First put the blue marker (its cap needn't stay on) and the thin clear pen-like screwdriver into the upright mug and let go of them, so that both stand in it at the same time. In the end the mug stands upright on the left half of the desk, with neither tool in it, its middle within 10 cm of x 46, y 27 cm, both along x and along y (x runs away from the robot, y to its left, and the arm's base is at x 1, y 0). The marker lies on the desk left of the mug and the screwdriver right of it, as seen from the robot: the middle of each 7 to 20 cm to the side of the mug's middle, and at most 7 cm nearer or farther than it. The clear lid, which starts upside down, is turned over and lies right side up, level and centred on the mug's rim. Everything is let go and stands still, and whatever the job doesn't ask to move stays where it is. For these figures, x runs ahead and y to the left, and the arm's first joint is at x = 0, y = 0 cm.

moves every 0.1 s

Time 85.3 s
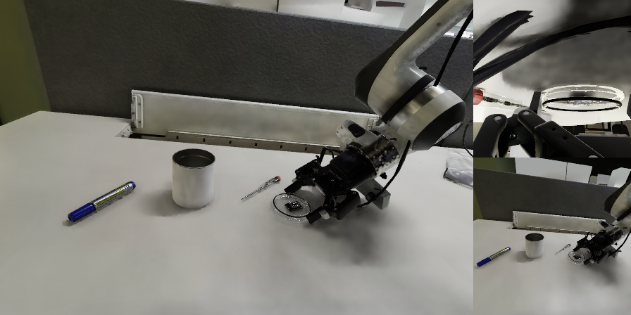C527 R538578350424561477529500404087e592438297

R498499500
R496500501
R496503501
R497507501
R498507501e505508500
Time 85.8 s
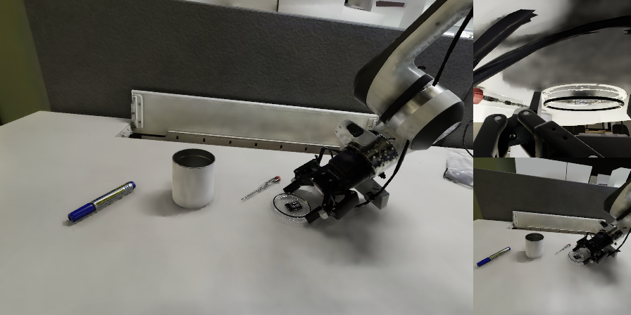C527 R537578350425562477529500404087e592438297

R499507501e505508500
R498505501500500501480
R499505501500501501480
R499505501500501501481
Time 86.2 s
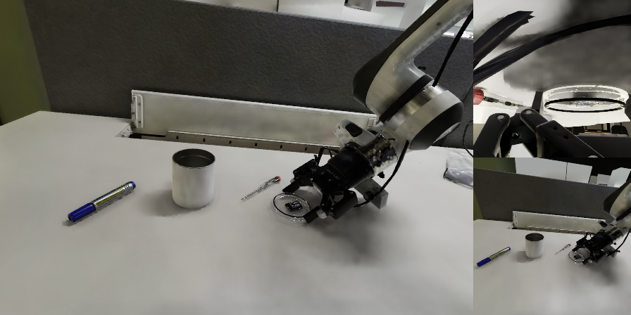C527 R537578350425562477529500404084e593438297

R499506500500500501484
R499506500500500501484
R499505500500500501484
R499505500
R499505500
R499506500
R499506500
R499493500
R499480500
R499467500499500503490
R499454499499500505490
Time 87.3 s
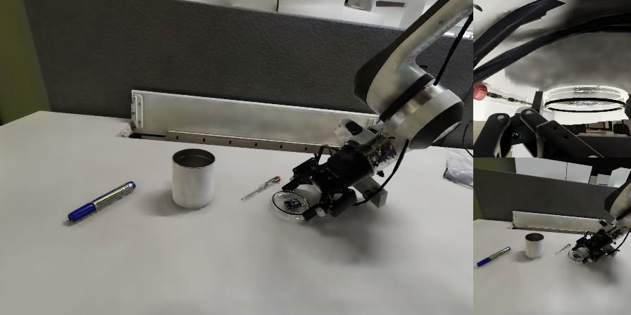C527 R536576351424561478528500404084e594437296

R501445497498499507490
R503440496497499507490e509468480
R503453496481512500490e500471487
R502468495464524493490
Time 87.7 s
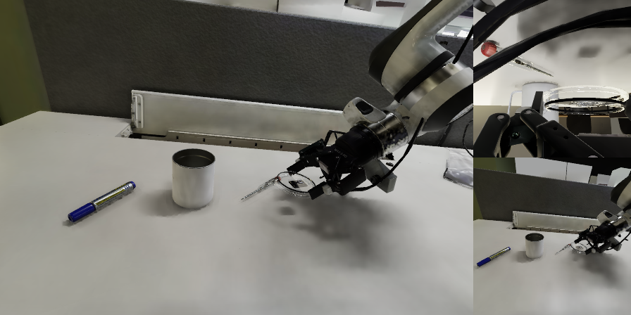C527 R537563351420556477522492403084e596432293

R501481493452532487490
R498487494446536485490
R497489497445538484490
R497487500444538483490
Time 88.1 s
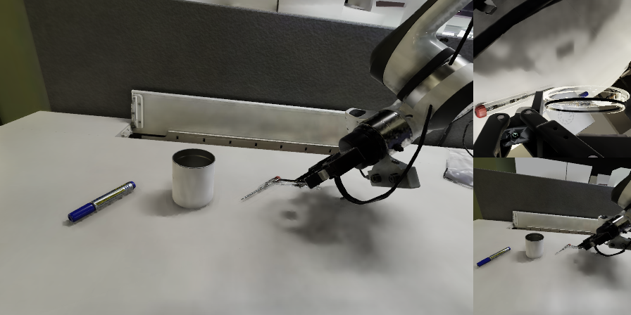C527 R538563349420555475483440422084e592430294

R497485503444539483490
R498483506445539483490
R498483508445540483490
R499483509446540483490
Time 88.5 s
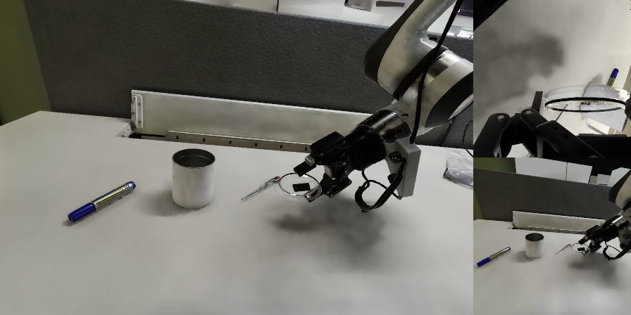C527 R537564347421556474447417482084e585428296

R498484510446541484490
R498484511446541484490
R498484512446541484490
R498484513446540484490
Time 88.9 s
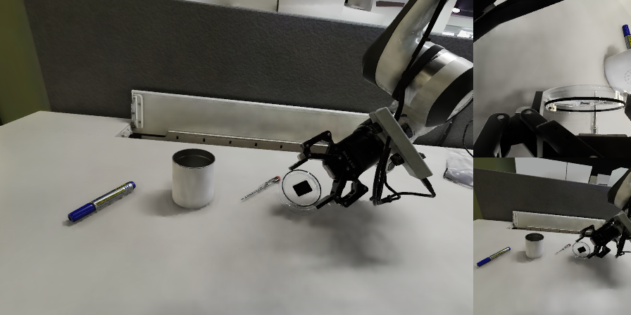C527 R538564347421556473439434544084e580427298

R497483513447540484490
R496483514447540484490
R497485513460530490490
R497488513474520497490
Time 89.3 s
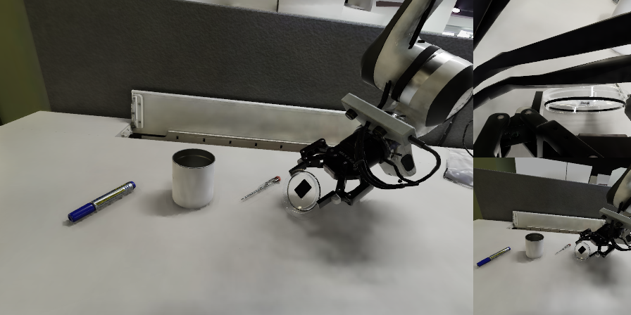C527 R538564346421555472459487590084e576427299

R498490514485513502490
R499493514491510505490
R499495515494508505490
R498495516495507506490
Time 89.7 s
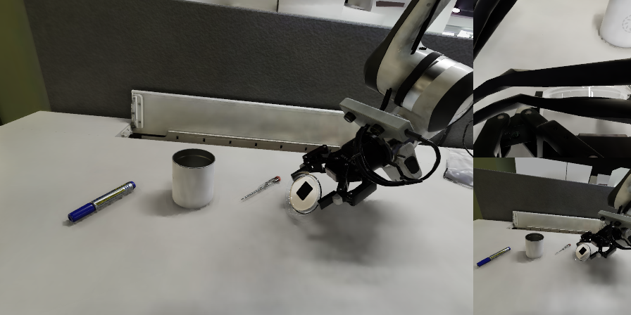C527 R538565345419552471466499594084e576429300

R497493517497506505490
R497490518498505505490
R497489518500504504490
R497487518501504504490
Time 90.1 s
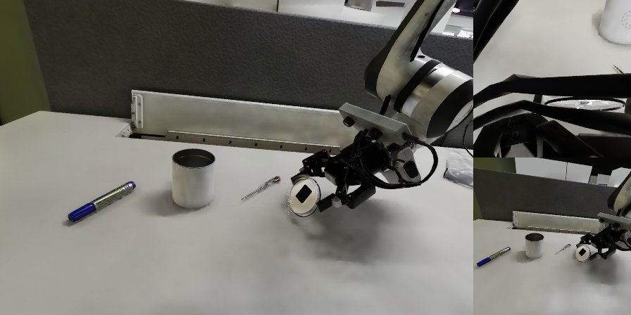C527 R538566345418550471468503595084e577432301

R497487518502503504490
R497486517502503504490
R499489515502502503490
R499494509
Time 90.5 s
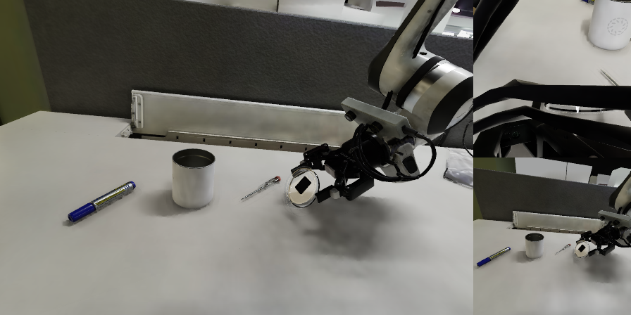C527 R538563348416547474471501596084e577432301

R498498504
R497501500
R498502498
R499501498
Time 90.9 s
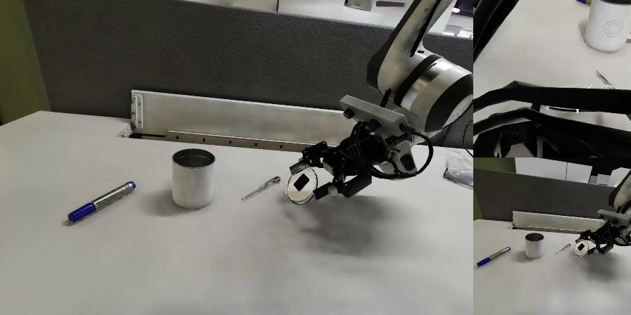C527 R538562349416547474471501596084e576432301

R501501498
R502501499
hold
hold
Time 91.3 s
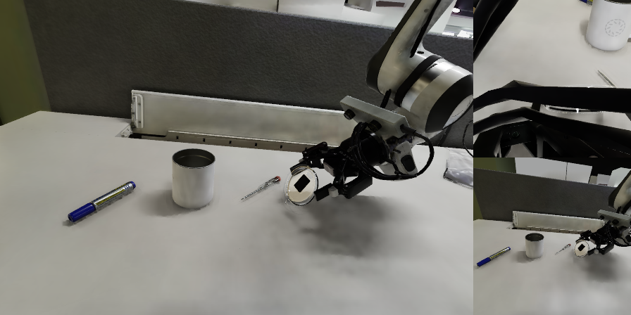C527 R538563349416547474470500595084e575432302

hold
R500506500
R501513501
R503518502
R505521504
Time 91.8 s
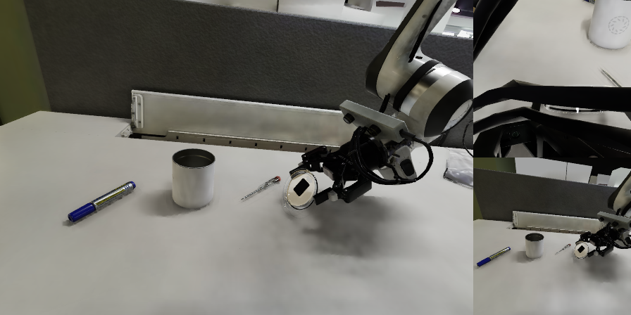C527 R538565348416547473470500595084e576434302

R507522506
R508521507
R514522509
R520525511
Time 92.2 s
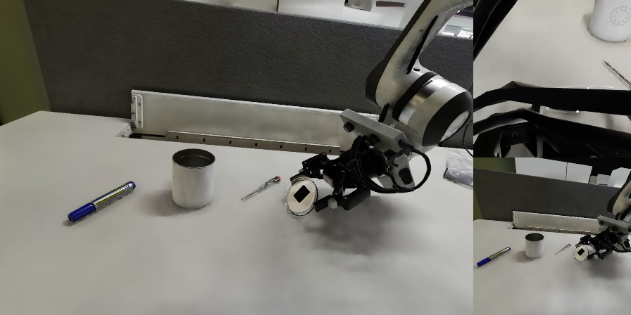C527 R539568349415545473470500596084e577438303

R519524510
R519527509
R519531508501500497490
R517533507501500496490
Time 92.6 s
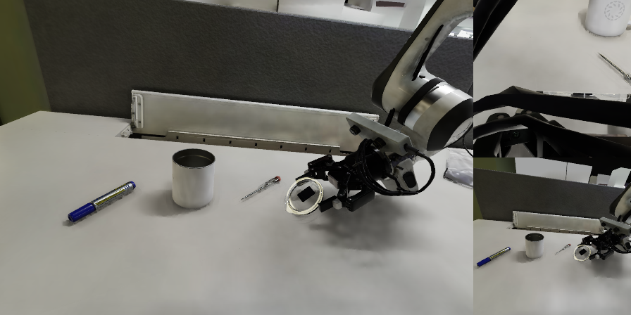C527 R542570350414544475472500596084e579441304

R515534505501499496490
R511535503501499496490
R507535501501498496490
R505531500500498496490
